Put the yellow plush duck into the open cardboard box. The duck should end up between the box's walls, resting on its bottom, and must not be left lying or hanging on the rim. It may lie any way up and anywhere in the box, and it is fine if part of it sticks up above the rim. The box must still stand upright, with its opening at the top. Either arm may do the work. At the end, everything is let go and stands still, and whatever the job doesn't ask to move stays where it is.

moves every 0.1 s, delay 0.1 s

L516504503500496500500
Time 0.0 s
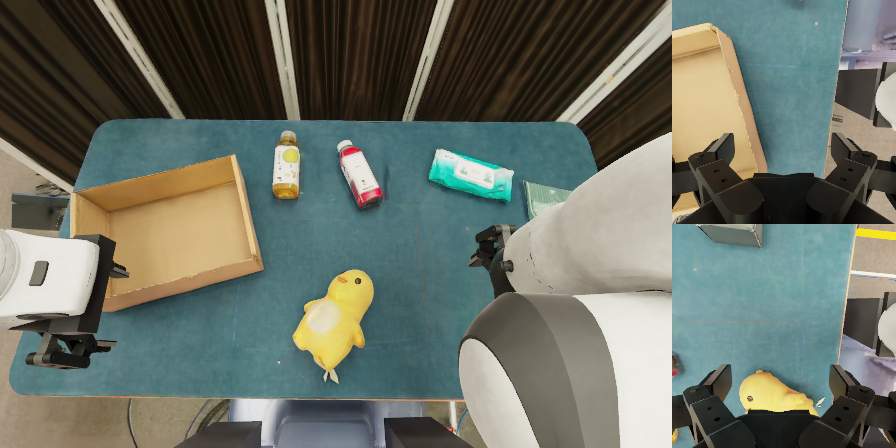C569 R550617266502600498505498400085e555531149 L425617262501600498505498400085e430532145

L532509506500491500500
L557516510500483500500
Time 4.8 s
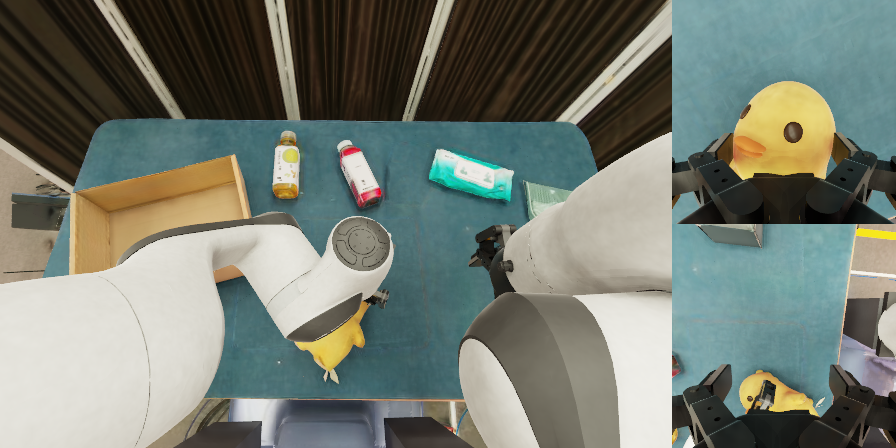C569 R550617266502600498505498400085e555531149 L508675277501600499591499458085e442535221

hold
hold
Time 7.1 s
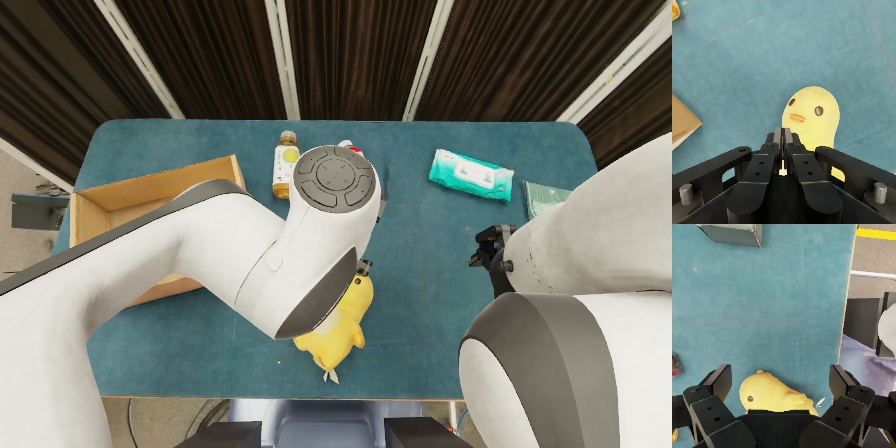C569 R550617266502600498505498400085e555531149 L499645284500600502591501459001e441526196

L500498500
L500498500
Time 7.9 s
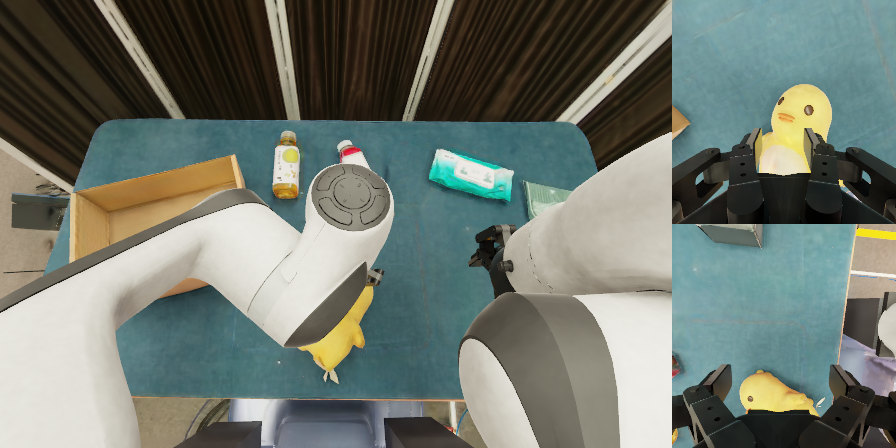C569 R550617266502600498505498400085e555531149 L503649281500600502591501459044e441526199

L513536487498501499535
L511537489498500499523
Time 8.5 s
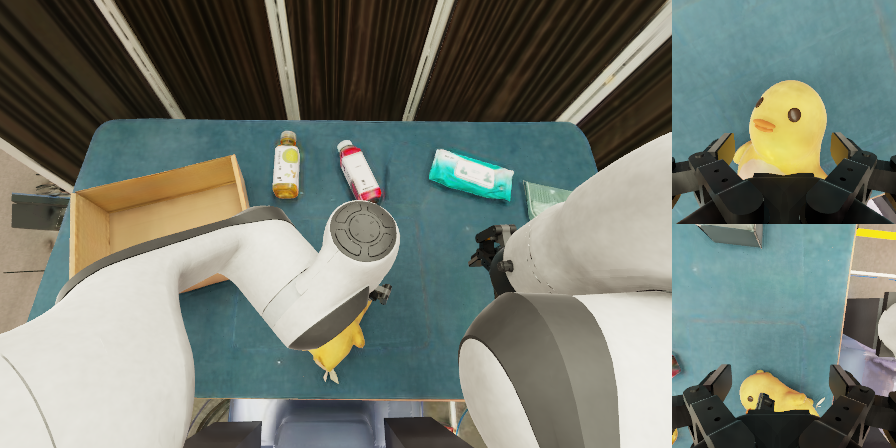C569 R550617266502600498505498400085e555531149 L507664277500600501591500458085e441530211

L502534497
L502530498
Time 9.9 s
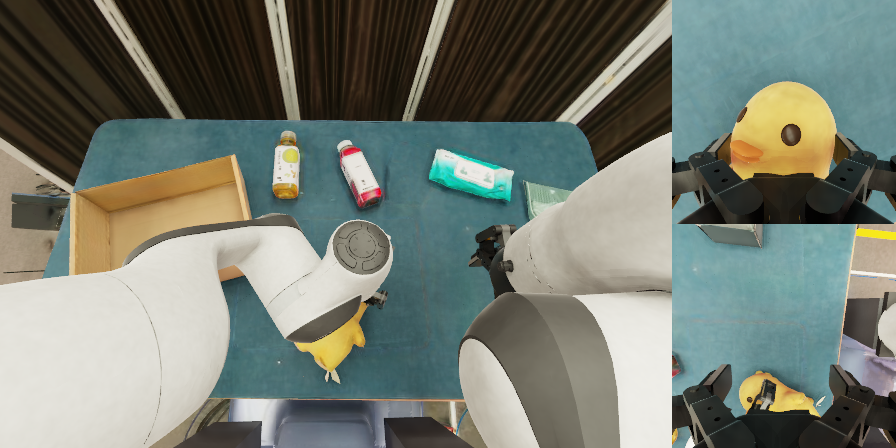C569 R550617266502600498505498400085e555531149 L507677277500600500591500458085e443535222

hold
hold
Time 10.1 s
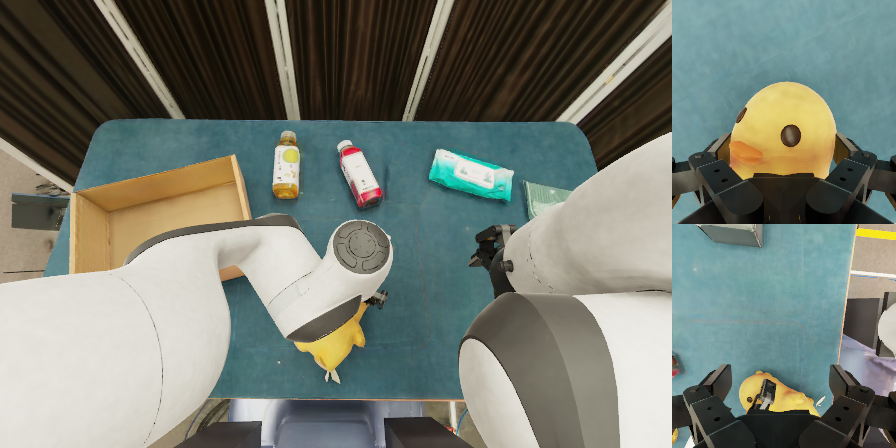C569 R550617266502600498505498400085e555531149 L507677277500600500591500458085e443536222

hold
L500502499500500500460
L500503500500500500460
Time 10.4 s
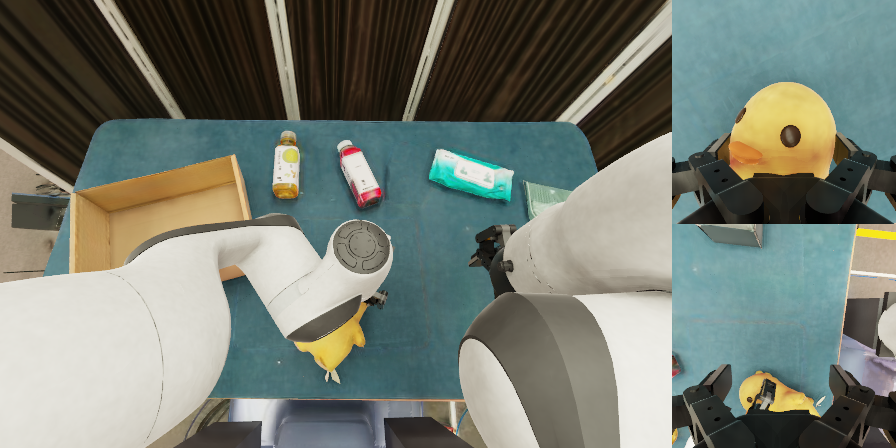C569 R550617266502600498505498400085e555531149 L507677277500600500591500458084e443536222

L500503500500500500460
L500503499500500499460
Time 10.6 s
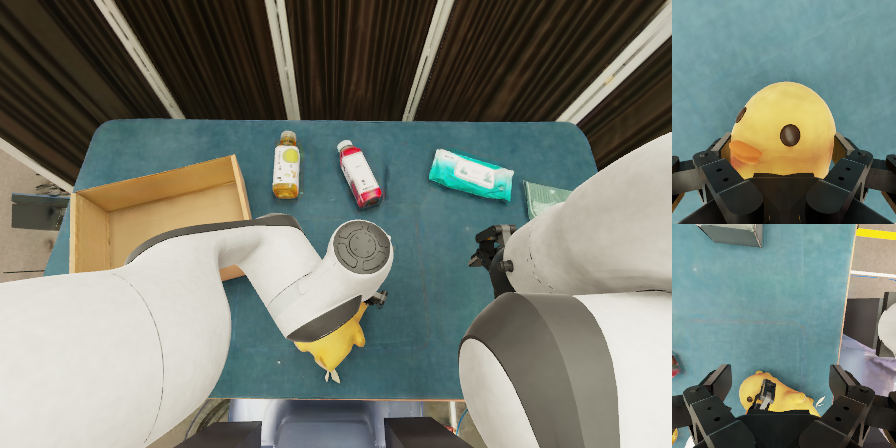C569 R550617266502600498505498400085e555531149 L507677277500600500591500458081e443536222

L500503499500500499460
L500503499500500499460
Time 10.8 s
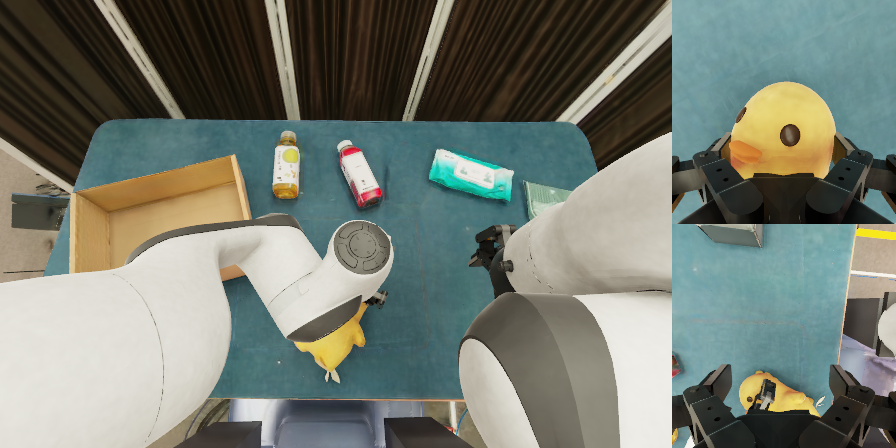C569 R550617266502600498505498400085e555531149 L507677277500600500591500458081e443536222

L500502499
L500500499
L500496499
L500492499
L500487499
L500482499
L499483499
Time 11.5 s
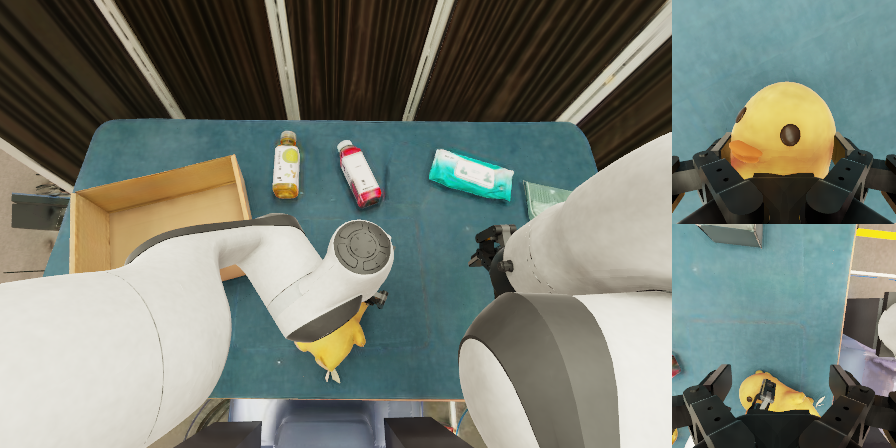C569 R550617266502600498505498400085e555531149 L508677277500600500591500458081e443536222

L498484499
L495485500
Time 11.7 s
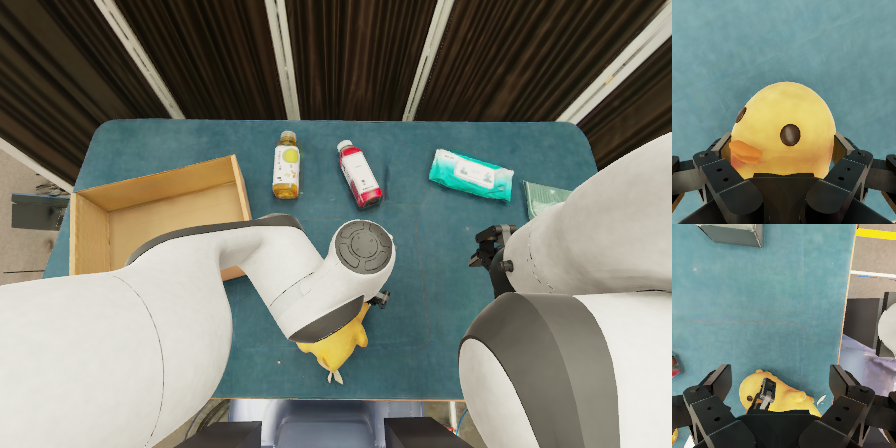C569 R550617266502600498505498400085e555531149 L509676277501600500591499458080e443536222

L494485501
L494485501
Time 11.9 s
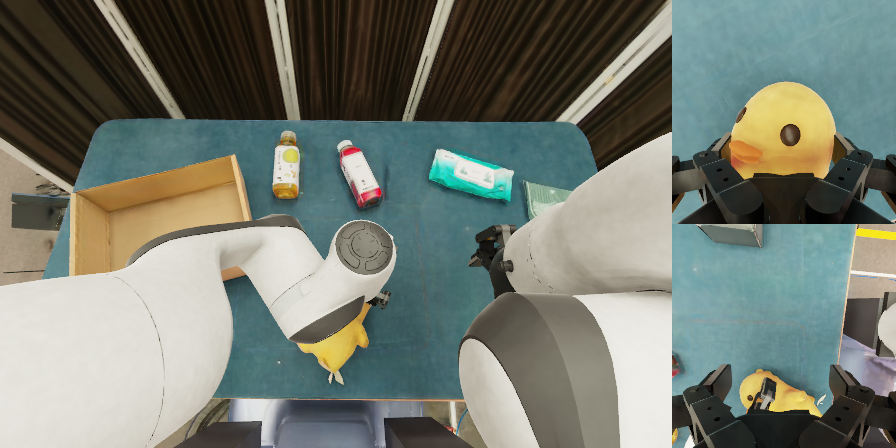C569 R550617266502600498505498400085e555531149 L509676276501600500591499459080e443536222

L494485501
L493486501
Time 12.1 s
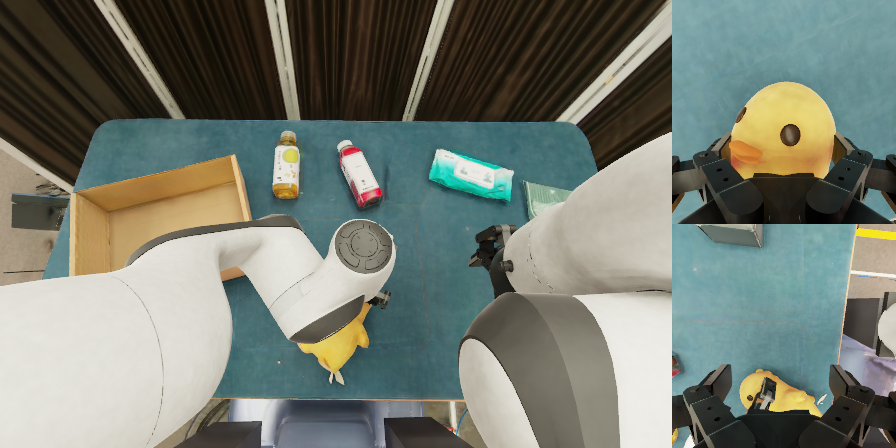C569 R550617266502600498505498400085e555531149 L509676277502600499591498459080e443535221

L493488500
L495493499
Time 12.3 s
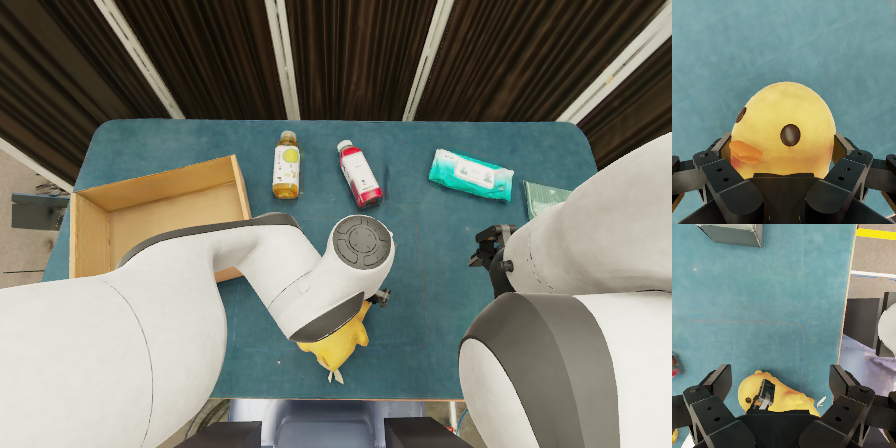C569 R550617266502600498505498400085e555531149 L508674277502600499591498458080e442534220

L496498497
L498501496
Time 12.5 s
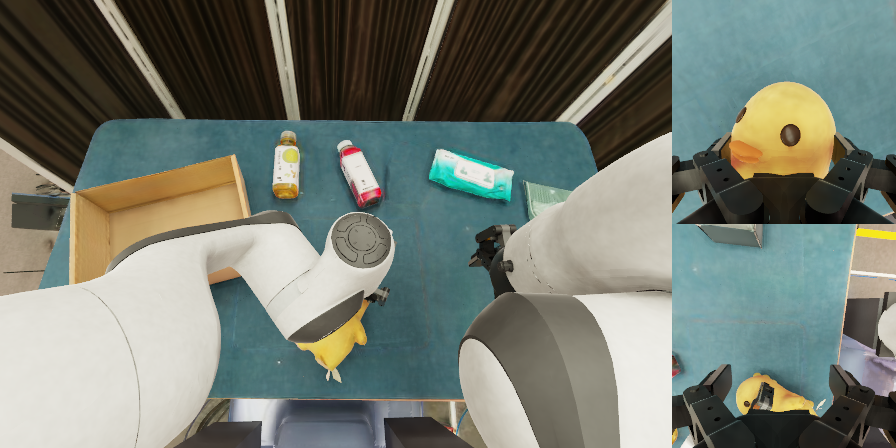C569 R550617266502600498505498400085e555531149 L508672278501600500591499458080e442534218

L499503497
L501502499
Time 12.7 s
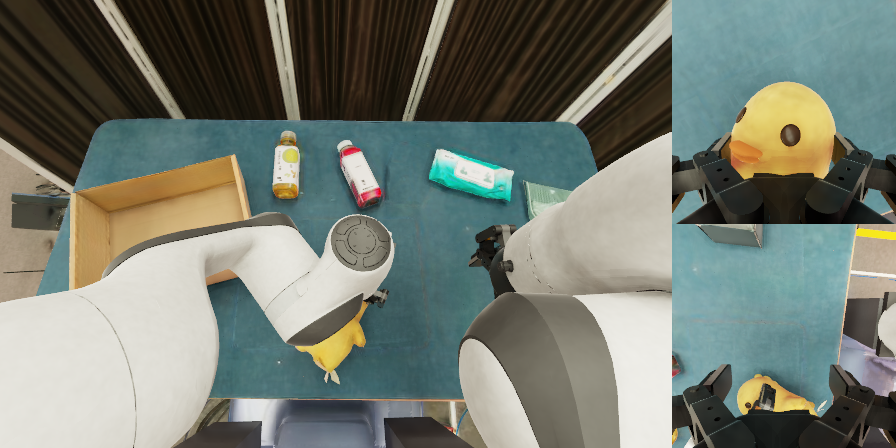C569 R550617266502600498505498400085e555531149 L507672277500600500591500458080e442533218

L502501501
L502501502
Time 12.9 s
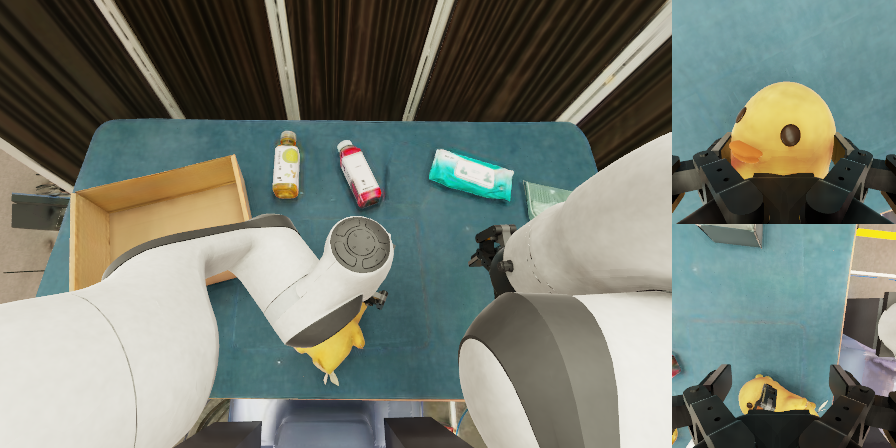C569 R550617266502600498505498400085e555531149 L507672276500600500591500458080e442533218

L502501502
L502501502
L502501502
L502501502
L502501502
L502501502
L502501502
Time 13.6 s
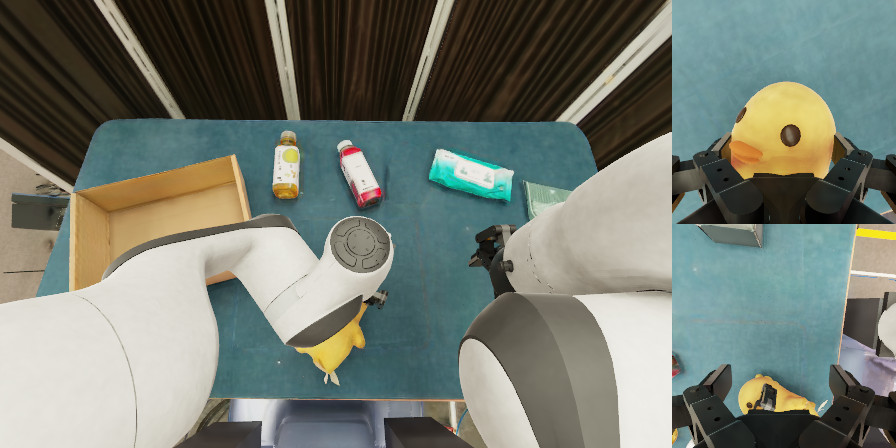C569 R550617266502600498505498400085e555531149 L507672276500600500591500458080e442533218

L501501501
L501501501
L494487505
L487473509499502500490
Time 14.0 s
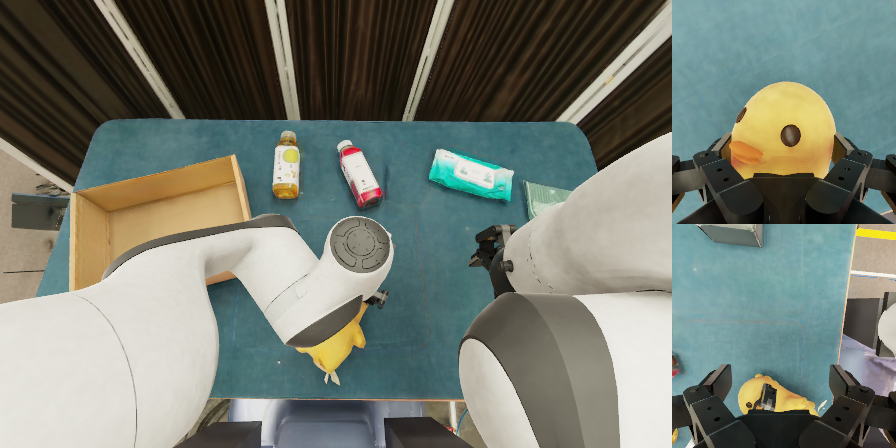C569 R550617266502600498505498400085e555531149 L507672276501600500591499458080e442533217

L477454514500503501490
L468439515501504502490
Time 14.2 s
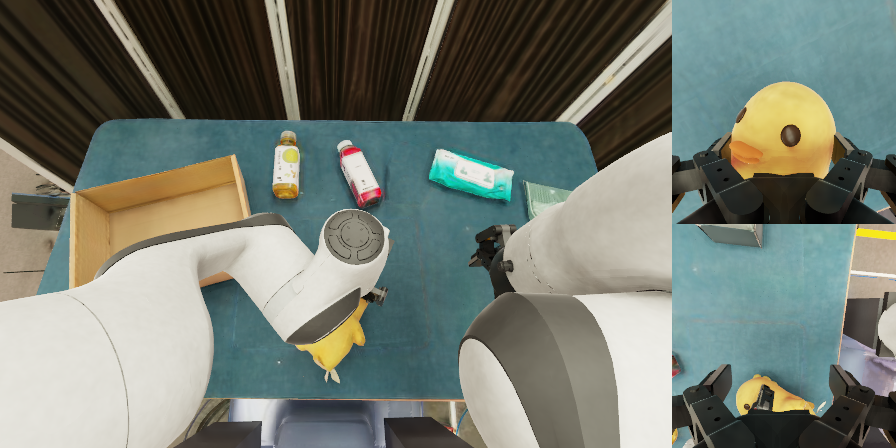C569 R550617266502600498505498400085e555531149 L506670278503600499590497457080e441532216

L461432516502505504490
L456432515502506504490
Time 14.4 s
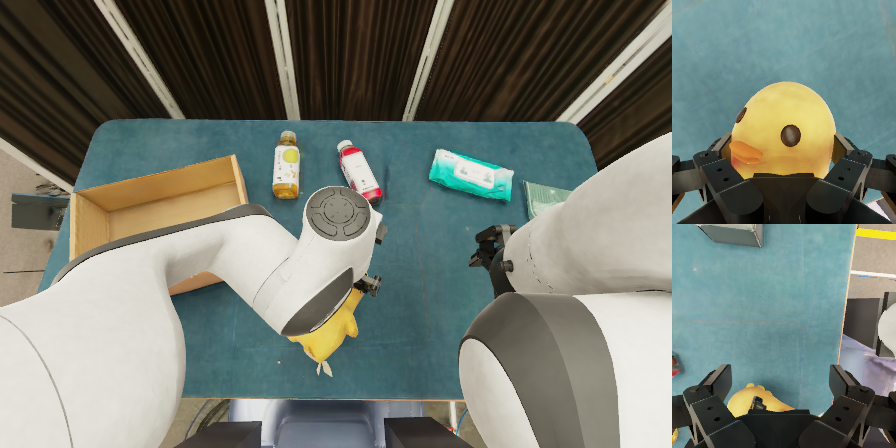C569 R550617266502600498505498400085e555531149 L503662282504600498589495455080e440530211

L451439516502506504490
L448446517501506504490
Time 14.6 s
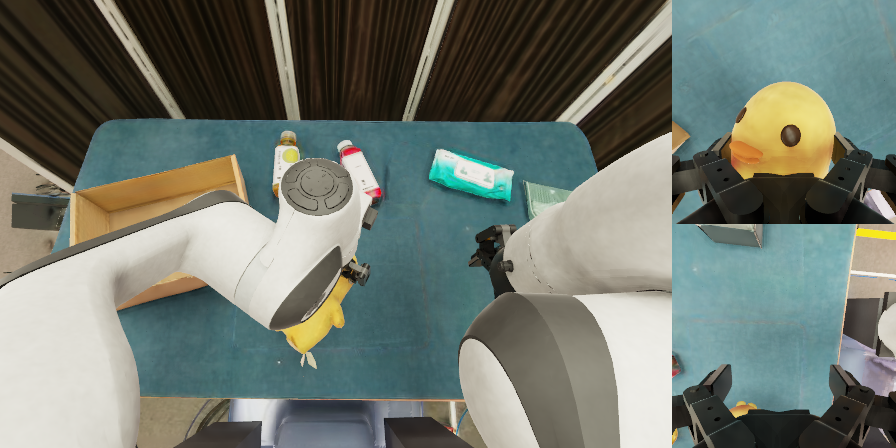C569 R550617266502600498505498400085e555531149 L497652285503600499588497452080e439527203

L443457521500506503490
L440465524499506502490
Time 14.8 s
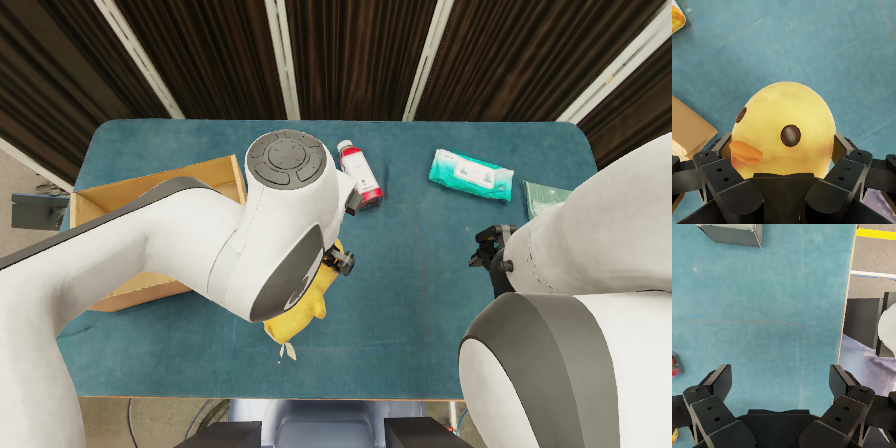C569 R550617266502600498505498400085e555531149 L489644289502600501586498449080e439525196

L439475526499506502490
L438482527498505502490
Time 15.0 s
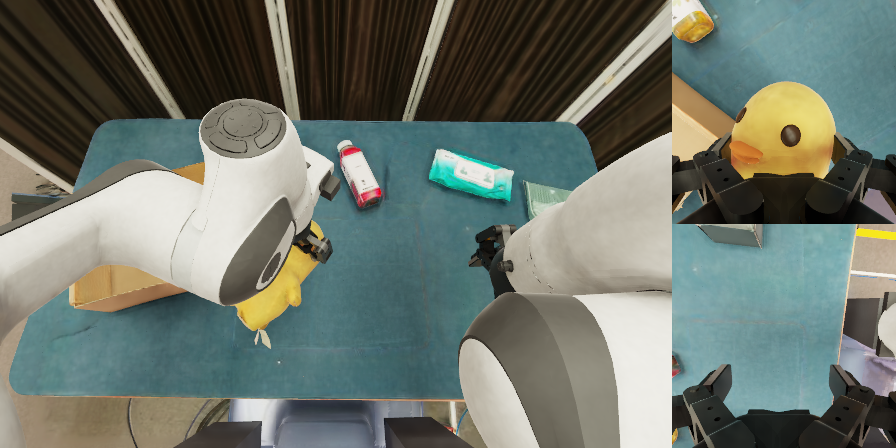C569 R550617266502600498505498400085e555531149 L480639294502600501584499446080e438525194

L439489527498505501490
L439494528498506502490
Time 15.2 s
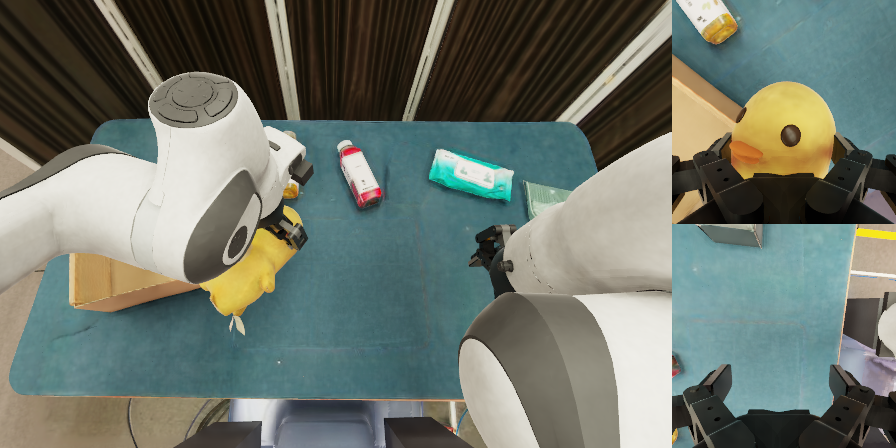C569 R550617266502600498505498400085e555531149 L470637299502600501583499444080e437525194

L439497530498506502490
L439500532498507502490
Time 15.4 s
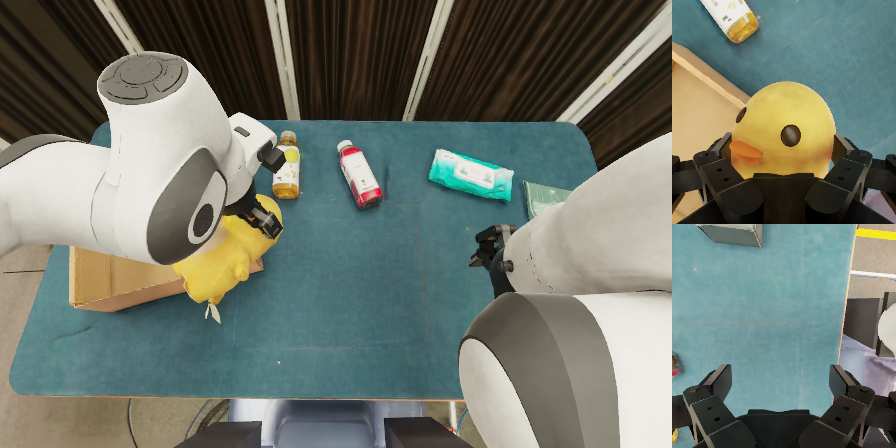C569 R550617266502600498505498400085e555531149 L460636303502600502581499442080e435525195

L439503534497507502490
L439505535497507502490
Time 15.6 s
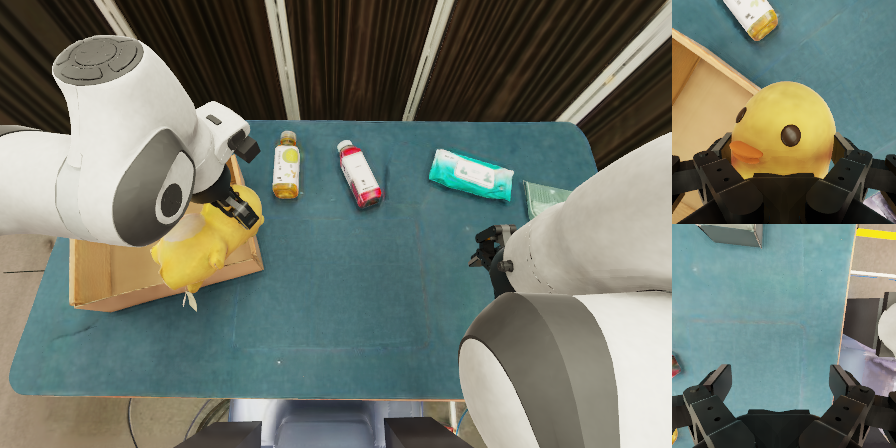C569 R550617266502600498505498400085e555531149 L451635308503600502579499439080e433525198

L440512535497506503490
L441518535497506503490
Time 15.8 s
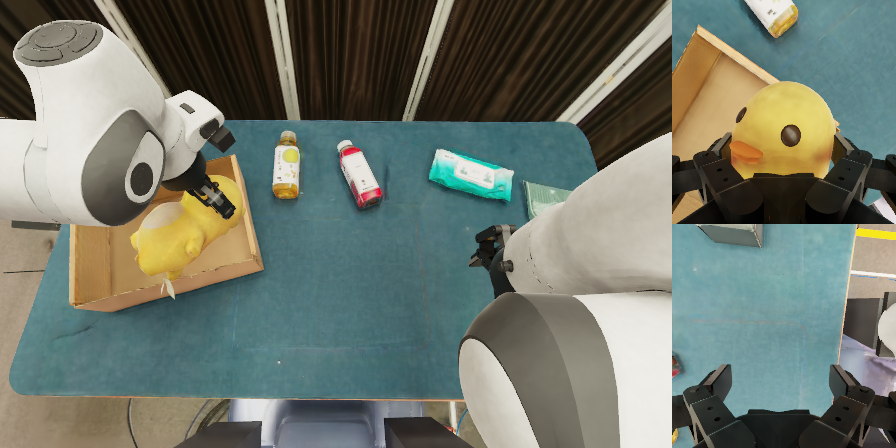C569 R550617266502600498505498400085e555531149 L441636313503600503577500437080e431526202

L447532532497505502490
L452543530497505502490
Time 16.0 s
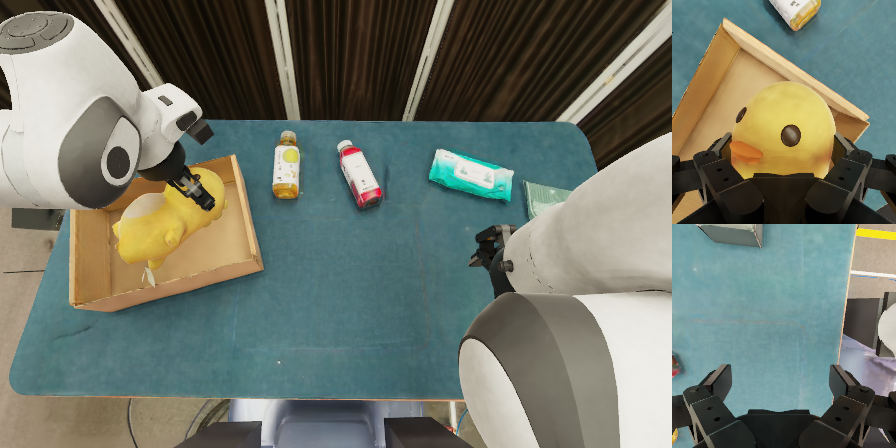C569 R550617266502600498505498400085e555531149 L432638317502600502576500435080e427527207

L464557525498504502490
L474566520498503502490
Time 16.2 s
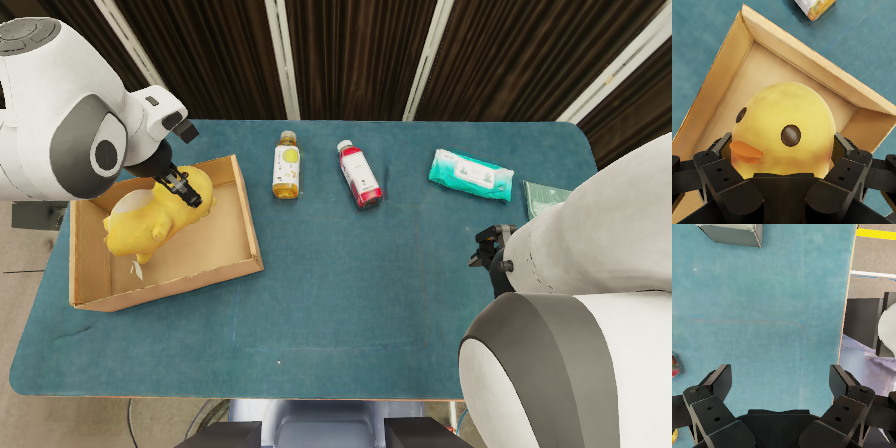C569 R550617266502600498505498400085e555531149 L425644321502600501574499433080e424530212

L486566514
L493563510
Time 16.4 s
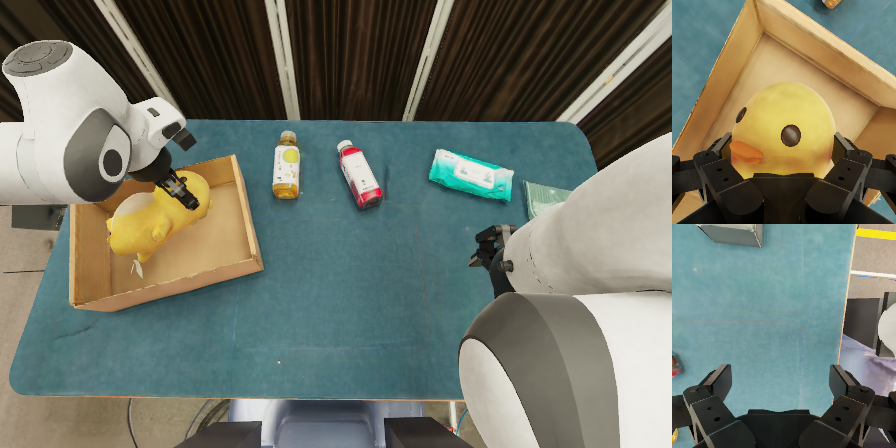C569 R550617266502600498505498400085e555531149 L421654323502600500574499433080e421533219

L497552507
L499542506
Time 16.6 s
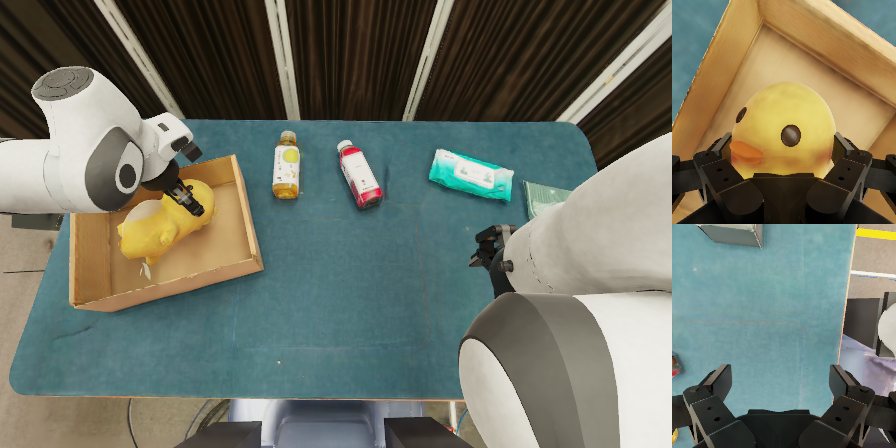C569 R550617266502600498505498400085e555531149 L420664324503600500573498432080e419537225

L500530506500500503490
L501522506500499503490
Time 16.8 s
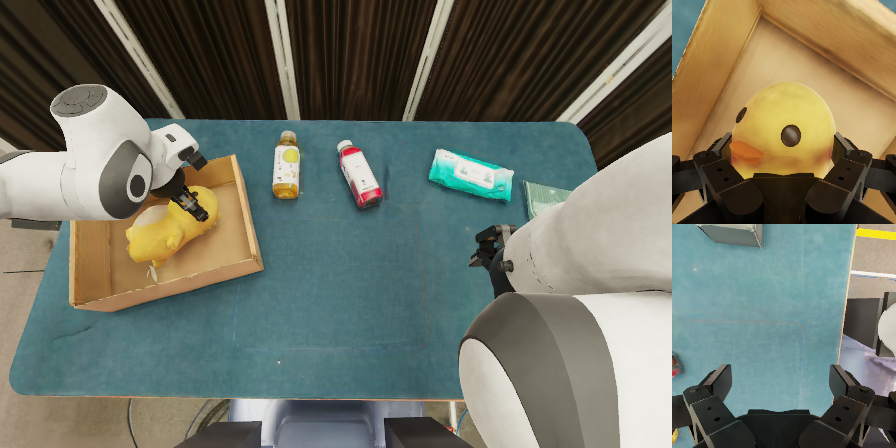C569 R550617266502600498505498400085e555531149 L420670324503600499573497431080e417539228

L501512505500499503490
L500506505500499504490
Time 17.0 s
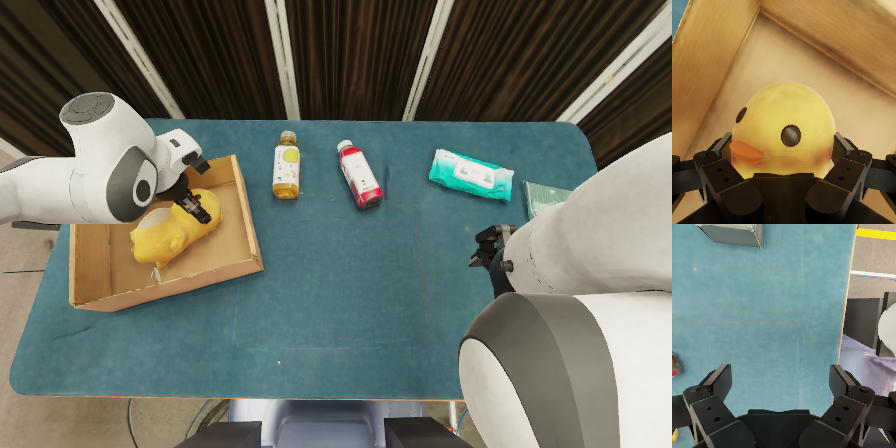C569 R550617266502600498505498400085e555531149 L420673324504600499573497431080e417541230

L500502504500499504490
L500502504500499504490
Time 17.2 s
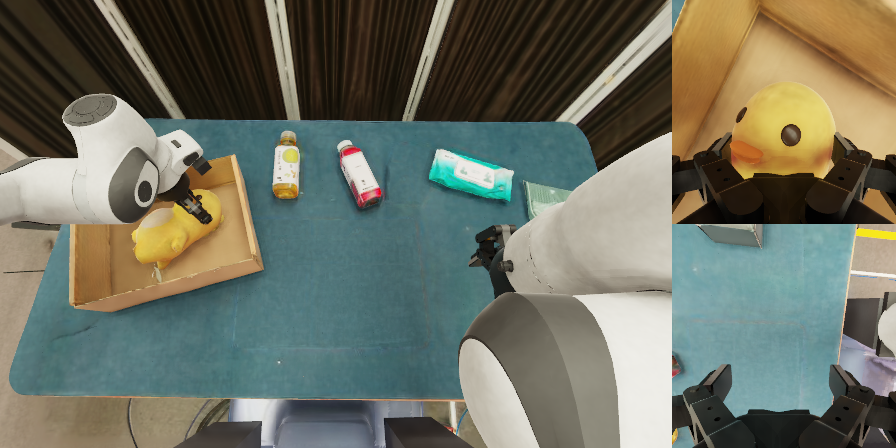C569 R550617266502600498505498400085e555531149 L420674324504600499573497431080e417541230

L500502503500499503490
L500502503500499503490
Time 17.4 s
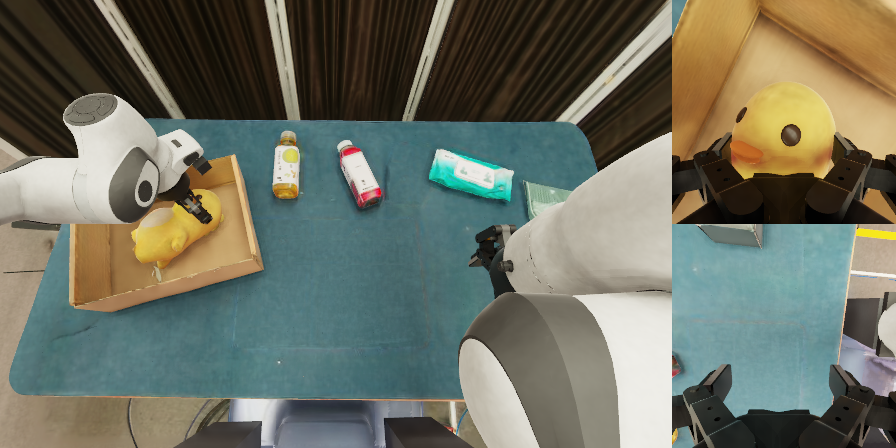C569 R550617266502600498505498400085e555531149 L420674324503600499572497431080e417541231

L500502503
L501502502
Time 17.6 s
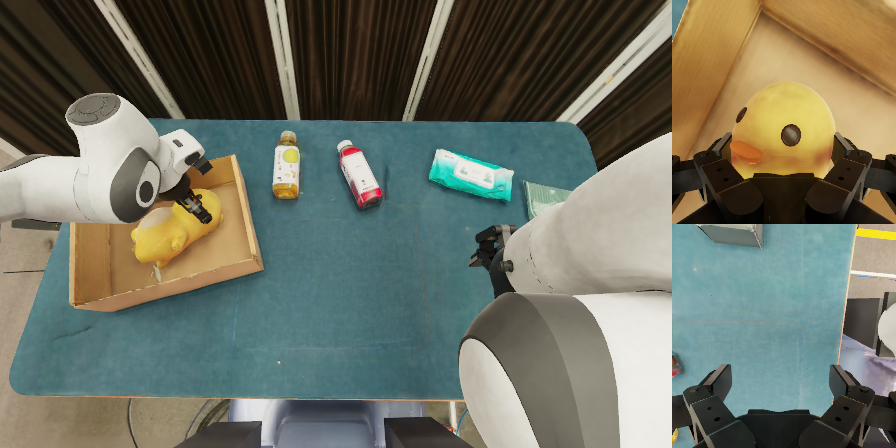C569 R550617266502600498505498400085e555531149 L420674325502600499573498431080e417541231

L500502501
hold
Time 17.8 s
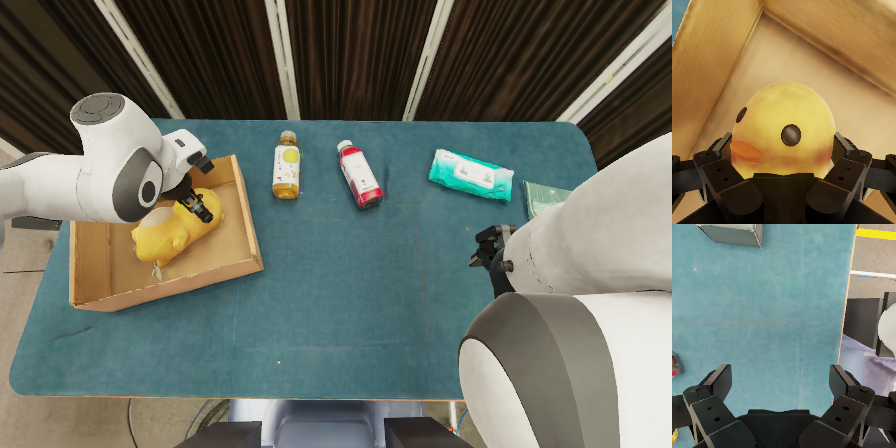C569 R550617266502600498505498400085e555531149 L420674325501600499573499432080e417541231

hold
hold
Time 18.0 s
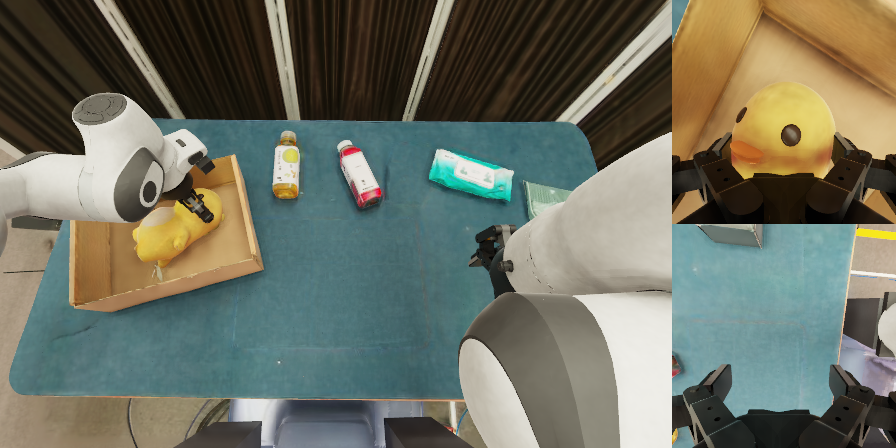C569 R550617266502600498505498400085e555531149 L420675325501600499573499432080e417542231

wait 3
L500500500500500500514
L500500500500500500505
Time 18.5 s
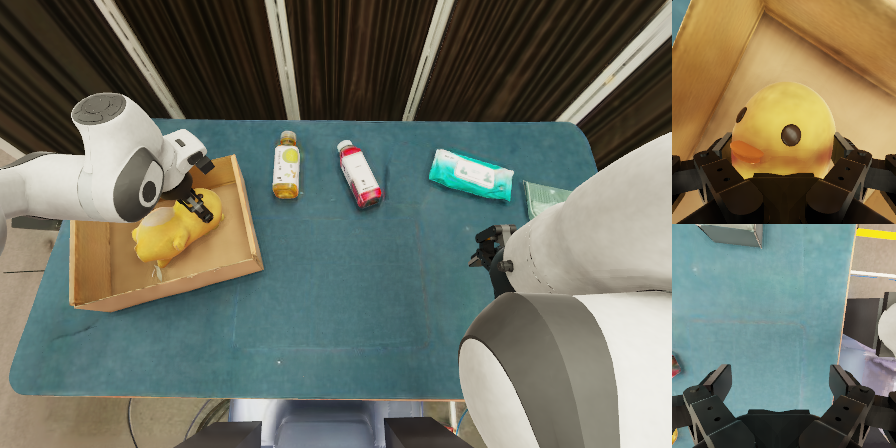C569 R550617266502600498505498400085e555531149 L420675325501600499573499432080e417542231

L500500500500500500505
hold
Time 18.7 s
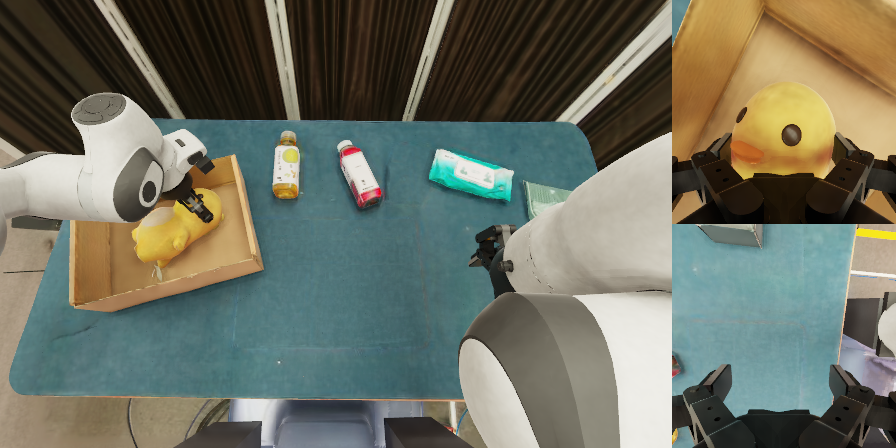C569 R550617266502600498505498400085e555531149 L420675325501600499573499432083e417542231

hold
hold
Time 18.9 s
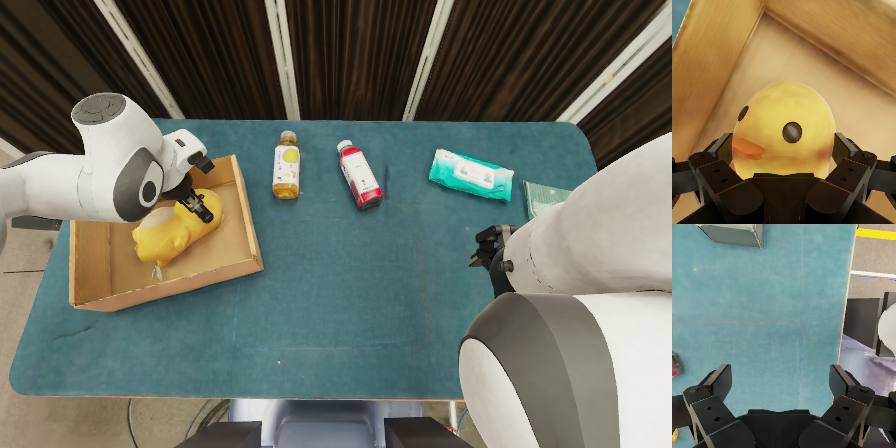C569 R550617266502600498505498400085e555531149 L420675325501600499573499432085e417542231

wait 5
L500499500
L500498500
L500493500
L500488500
L500480499
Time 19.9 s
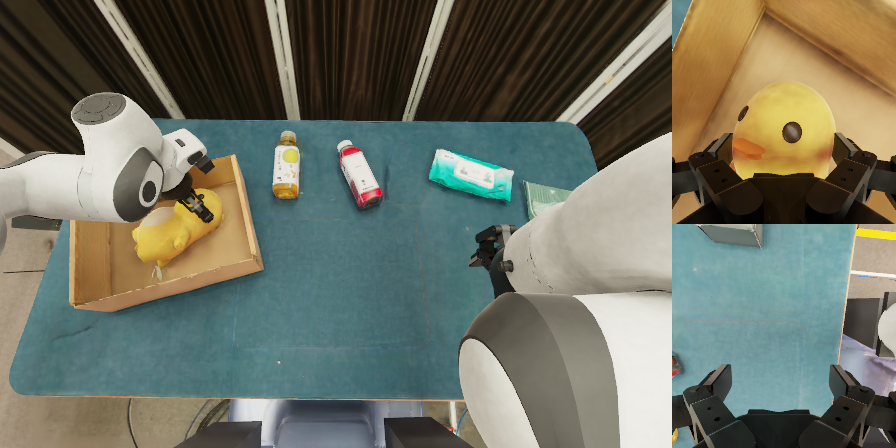C569 R550617266502600498505498400085e555531149 L420674325501600500573499432085e417542231

L500473498
L501476495
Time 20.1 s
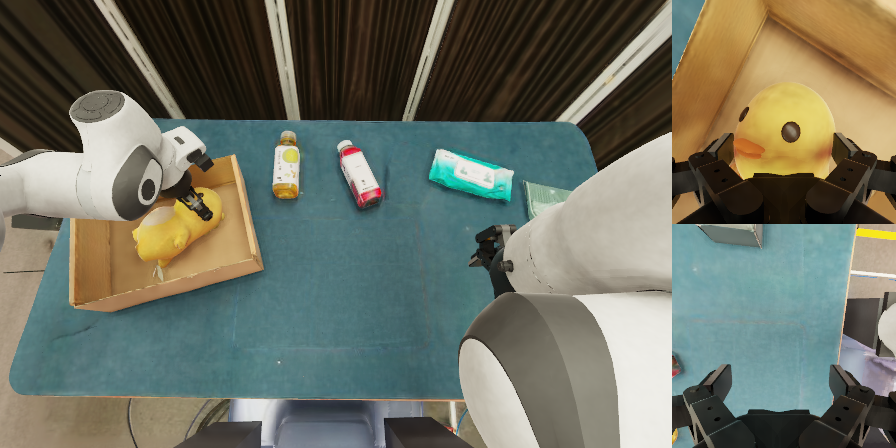C569 R550617266502600498505498400085e555531149 L419673327500600500573500432085e417541231

L502480494
L503487492
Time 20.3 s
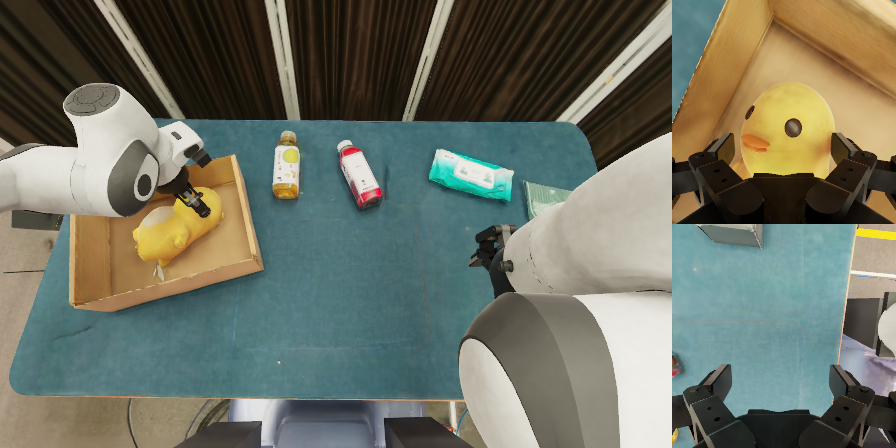C569 R550617266502600498505498400085e555531149 L419670327500600501573501432085e418541230

L504492491
L504494491
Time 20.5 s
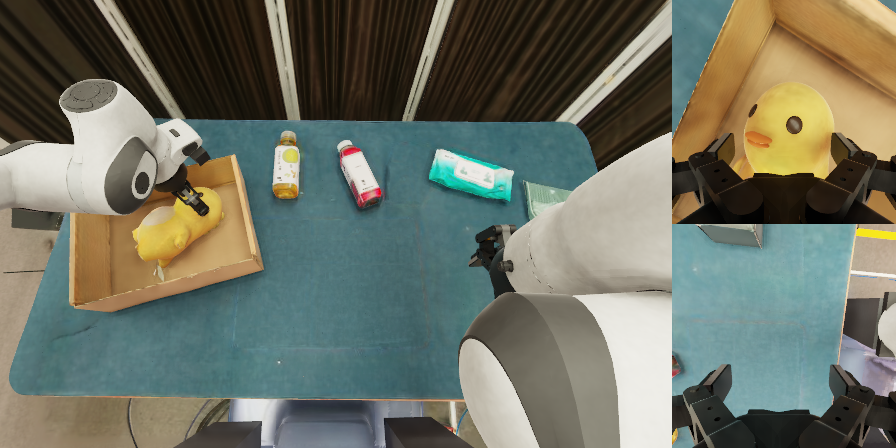C569 R550617266502600498505498400085e555531149 L419669327499600501573501432085e418540229

L504494491
L503494492
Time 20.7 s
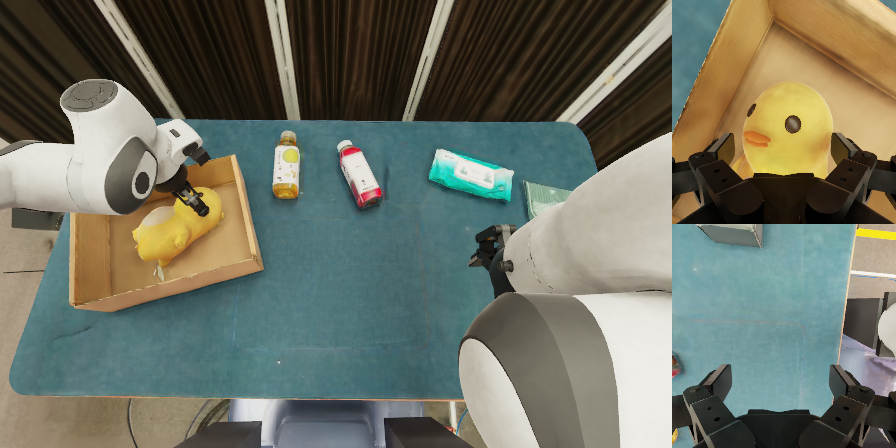C569 R550617266502600498505498400085e555531149 L419669327499600500573501432085e418540229

L502494494
L501496495
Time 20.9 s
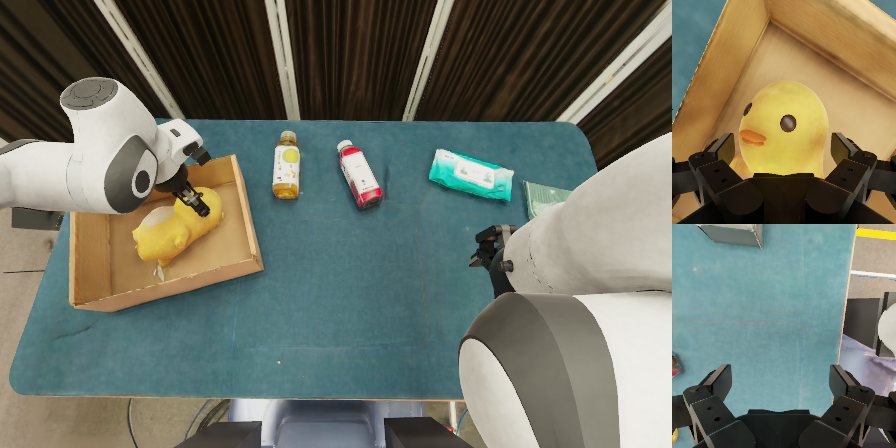C569 R550617266502600498505498400085e555531149 L420668326500600500574500432085e418539229

L500499496
L499501497
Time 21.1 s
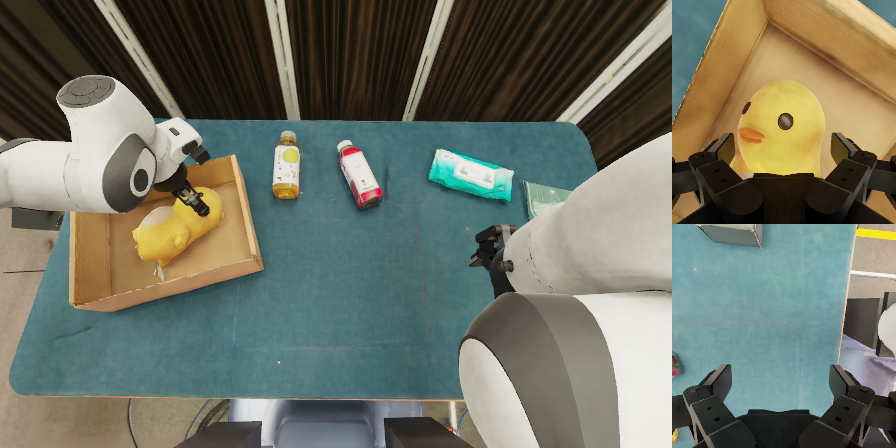C569 R550617266502600498505498400085e555531149 L420667326500600499574499432085e418539228

L499502498
hold
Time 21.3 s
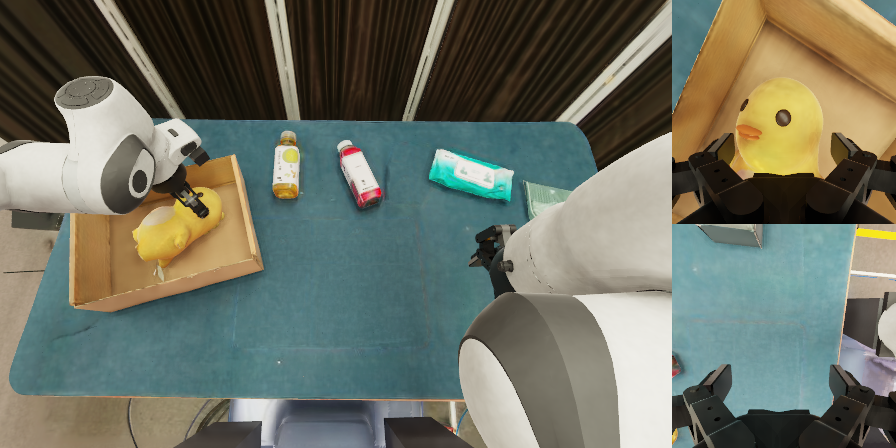C569 R550617266502600498505498400085e555531149 L420667325501600499573499432085e418539228

hold
L501500502
